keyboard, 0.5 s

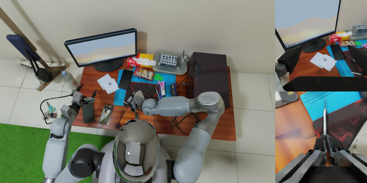R -36 1291 389, -44 85 29, 56 0 83, 7. L -277 1031 428, 36 27 89, 93 0 -38, 92. Camera 1308, 2 93 36, 100 -2 0

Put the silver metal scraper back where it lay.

R> d1 r3 z17
